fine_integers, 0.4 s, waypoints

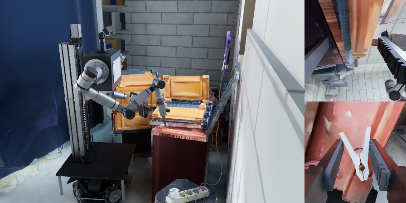R 431 -79 56, 21 3 -98, 17 -98 0, 25. L 312 197 26, 65 -76 3, -8 -3 100, 52. Camera 509 -1778 840, -9 93 -34, 100 10 0
43057,-7879,5597,-30961,-2711,-3285,2536,31216,19663,2610,14955,4902,6238,5203

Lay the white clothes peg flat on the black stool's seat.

44646,-21726,2311,-30973,-2645,-3204,0,31215,19664,2614,14959,4904,6242,7984
